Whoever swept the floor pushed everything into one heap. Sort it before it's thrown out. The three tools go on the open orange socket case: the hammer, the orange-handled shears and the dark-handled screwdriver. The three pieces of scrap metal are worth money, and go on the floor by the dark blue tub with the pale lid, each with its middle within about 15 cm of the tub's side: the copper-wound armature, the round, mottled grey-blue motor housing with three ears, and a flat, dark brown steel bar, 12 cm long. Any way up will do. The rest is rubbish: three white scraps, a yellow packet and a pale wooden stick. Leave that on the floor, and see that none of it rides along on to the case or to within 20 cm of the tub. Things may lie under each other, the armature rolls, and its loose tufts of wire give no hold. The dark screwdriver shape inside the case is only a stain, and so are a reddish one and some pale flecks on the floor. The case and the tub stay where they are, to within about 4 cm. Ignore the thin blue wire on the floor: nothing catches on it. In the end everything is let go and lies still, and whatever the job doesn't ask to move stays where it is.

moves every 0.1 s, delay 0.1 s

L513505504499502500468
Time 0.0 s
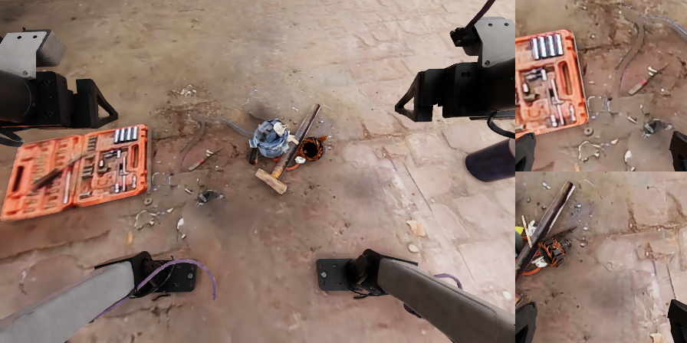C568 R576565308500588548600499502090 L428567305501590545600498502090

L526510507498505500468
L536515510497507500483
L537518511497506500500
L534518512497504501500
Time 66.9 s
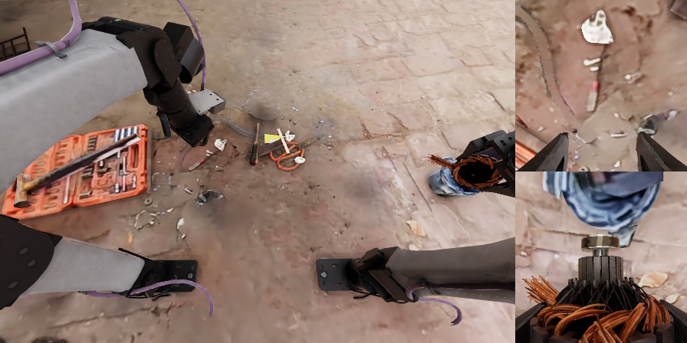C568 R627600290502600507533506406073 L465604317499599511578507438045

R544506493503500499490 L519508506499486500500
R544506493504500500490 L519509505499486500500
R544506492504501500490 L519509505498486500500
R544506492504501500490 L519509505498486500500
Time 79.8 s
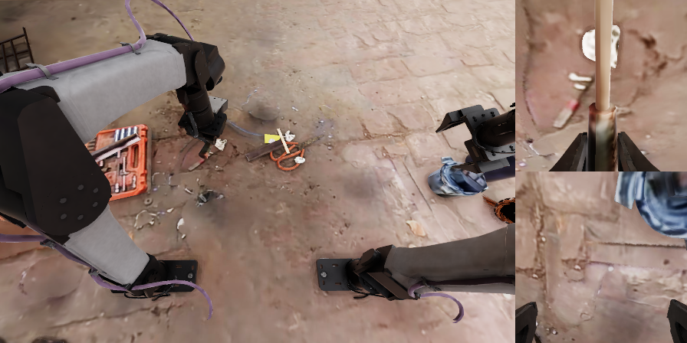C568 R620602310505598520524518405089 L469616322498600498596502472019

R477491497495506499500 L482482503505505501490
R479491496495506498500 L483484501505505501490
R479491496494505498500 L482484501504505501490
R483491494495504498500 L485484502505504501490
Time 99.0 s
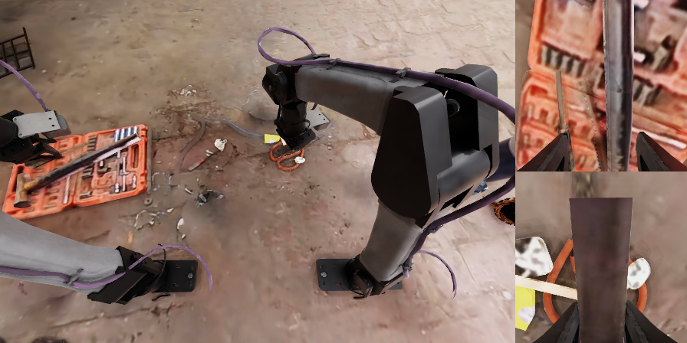C568 R532625324519598501548492413027 L372608312500598518551516415044

R533479510507491502490 L537497504499497501500
R533479511507491502490 L537498503499497501500
R533480510507491502490 L537497503499497501500
R534479510507490502490 L537498503498497501500
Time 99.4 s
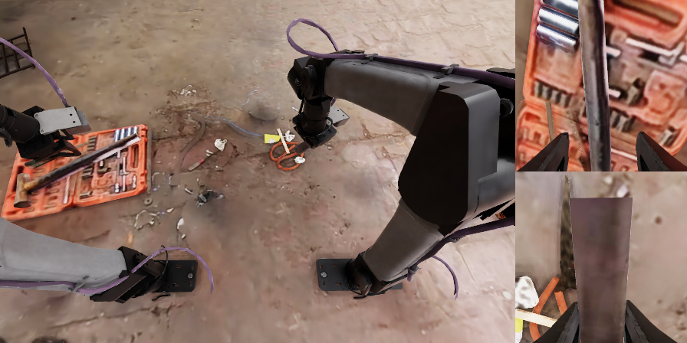C568 R544623324518598502552492415027 L386606312501598519551516415044

R534479510507490502490 L537497502498496502500
R533479510507490502490 L537498502498496502500
R533480510507490502490 L537498501498496501500
R532480510507490502490 L536498502498496501500
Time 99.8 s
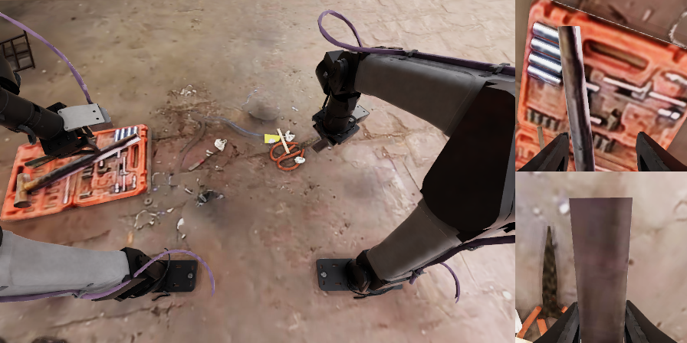C568 R557620325517599502556492418027 L400604313502598519550516415044

R532480510507490502490 L536498501498496501500
R532480510507490502490 L538499500498496501500
R532480510507490502490 L538498499498496501500
R532480510507490502490 L537498499497495501500
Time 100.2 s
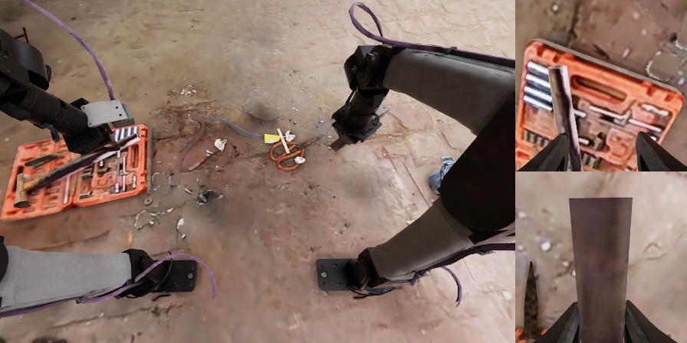C568 R569619325516599503561492421027 L414602314502598520550516415044

R532479511508490501490 L537498500497495501500
R532478512509490501490 L537499499497495501500
R533476514509490501490 L538500498497495501500
R534474516510490501490 L537499498497495501500
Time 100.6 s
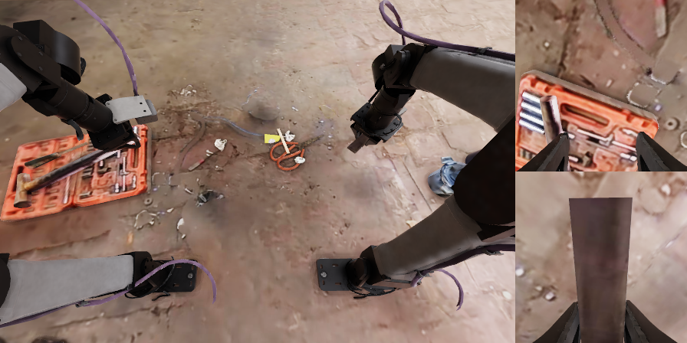C568 R581619324515599501565491424027 L428600314503598520550516415044

R522474518510492501490 L523501499497495502500
R519477516509492500490 L520501499497495502500
R517480514508492500490 L518500500498495502500
R518481513507492501490 L520499501498496502500
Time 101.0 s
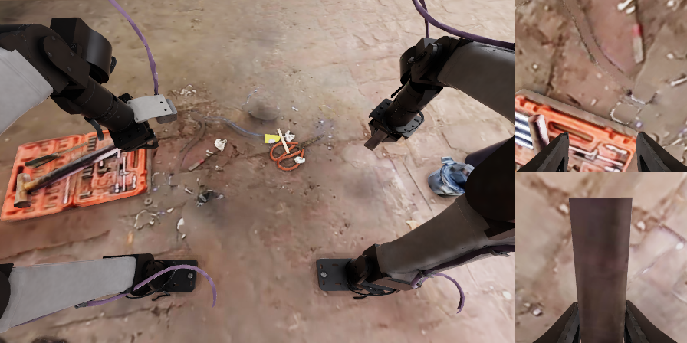C568 R590616325515599504568493427027 L438599314504598518551514415044

R515483512507495501490 L515498502499497502500
R513485513507495500490 L511497503500496503500
R509488512506495500490 L508496505500496503500
R509488512506495501490 L509496506500497503500
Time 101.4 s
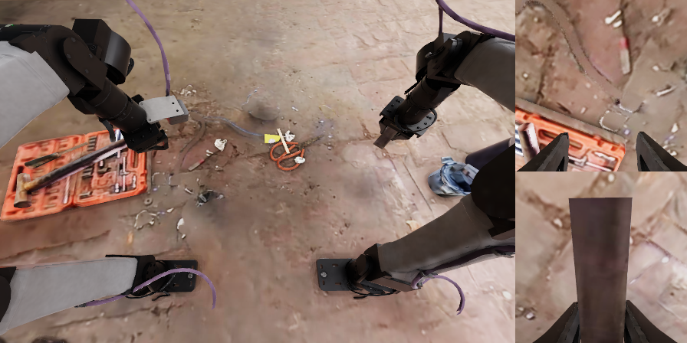C568 R595613326514599506571494429027 L444599313504599517552512415044

R510488513506496501490 L509496506501498503500
R510489513506497500490 L507497506501498503500
R508489512506497500490 L507498506500498503500
R507489512506497500490 L507498506500498502500
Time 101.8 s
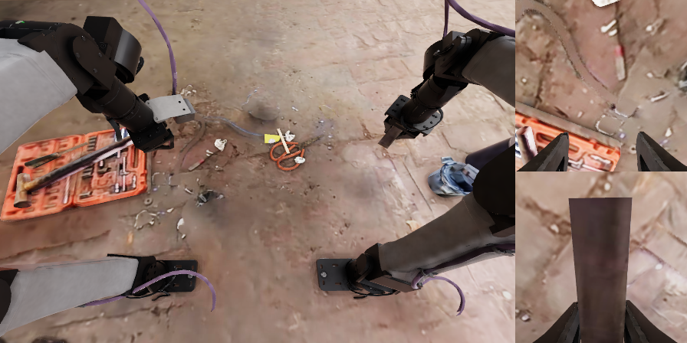C568 R598613326514599506572494431027 L448599313504598517552512415044

R508488512506497500490 L507497507500498502500
R506489513506497500490 L504499507500498503500
R504490513506497500490 L501500507500498503500
R501490512506498500490 L499501507500499503500
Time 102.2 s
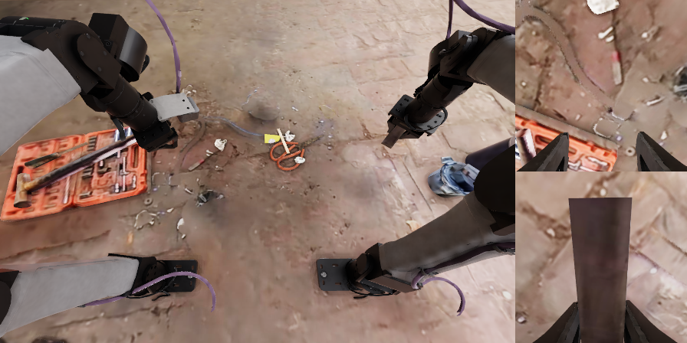C568 R600613326514599506573494432027 L450598313504598517553512416044

R501490512506498500490 L498501507500499503500
R501490512506499500490 L499501507
R501490512506499500490 L499501507
R501490512507499500490 L499501507
R501489513507499500490 L498501507
R501490513507499500490 L499501507
R501490513507499500490 L499502506
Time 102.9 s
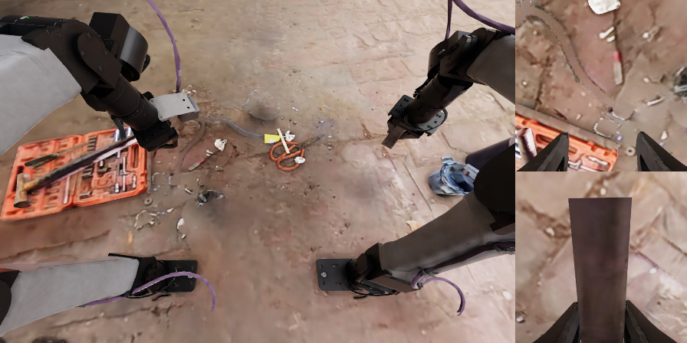C568 R600613326514599506573494432027 L450597313504598518553513416044

R501490513507499500490 L499502505
R501490513507499500490 L499503505
R501490513507499500490 L499503505
R502490512506499500490 L500503505
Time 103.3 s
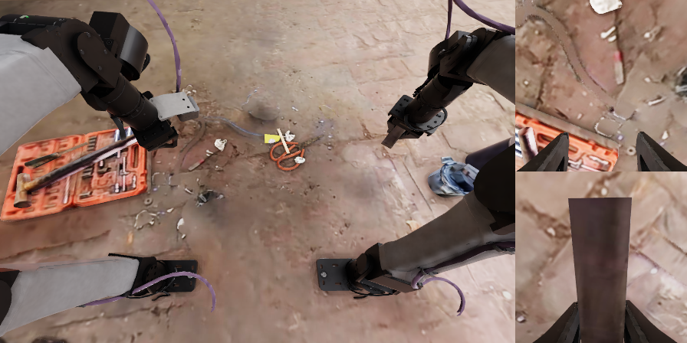C568 R600613326513599506574495432027 L450597313503598518553513416044

R502491510505499500490 L500503505
R501493506503499500490 L500502505
R501496503 L499503505
R501497502 L499502505
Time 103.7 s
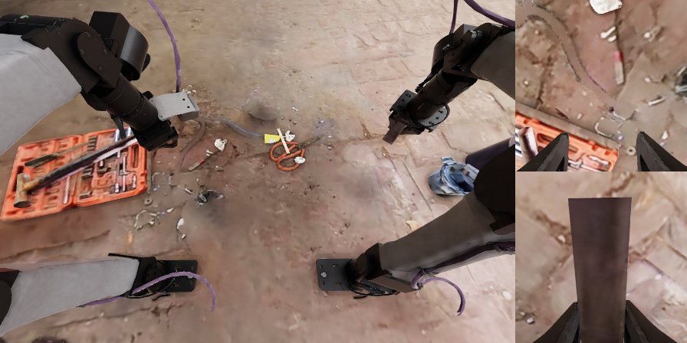C568 R600611329513599510574497433027 L450597313503598518553513416044

R501498501 L499503505
R501498501 L499503505
R501498501 L499503505
R500498501 L499503505
R500498501 L499502505
R500498501 L500502504
R500498501 L500500503
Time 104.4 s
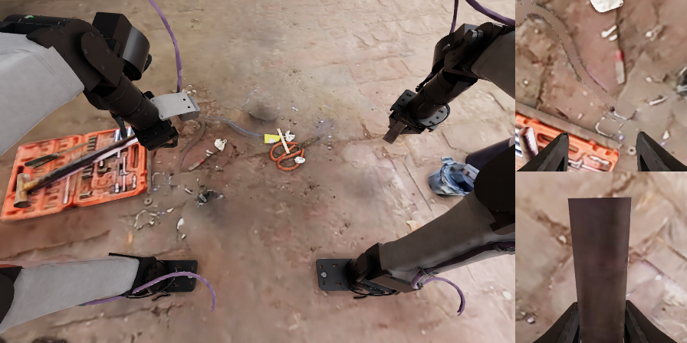C568 R600611329513599511574497433027 L449598314502599517553513416044

R500498501 L501500502
R500498501 L500500502
R500498501 L500499502
R501498501 L500499502
R501498501 L500500502
L500500502
L500500502
L500500502
L500500502
hold
R512500500501499500490 L514504503
R523500501501498500490 L527508503499500499500
R533501501501496499490 L538512503498499499500
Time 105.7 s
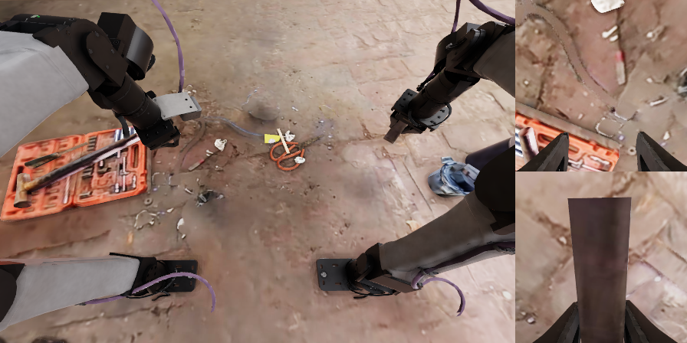C568 R602610329513599511575498433028 L451599314501599516552513416044

R535504502500495499490 L540513504498498499500
R532509502498493500490 L539512506499496498500
R531510503498492501490 L538511507500496498500
R531509503498492501490 L538511507500496498500
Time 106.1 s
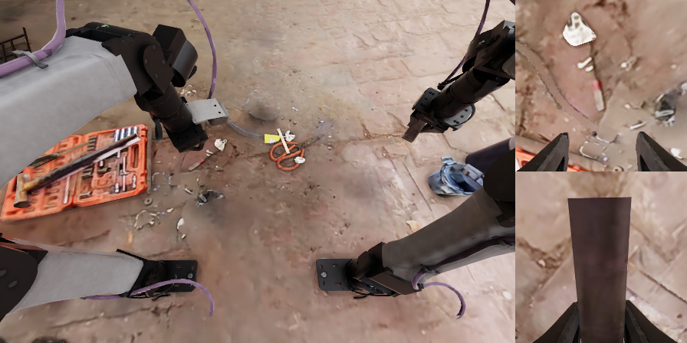C568 R614609329514598514576498435028 L465603314503599512551509414044

R531508501498492501490 L539511507500496498500
R530509500497493501490 L539511507500496498500
R529510500497492501490 L539512507499496499500
R529510500497492502490 L539512506499496499500
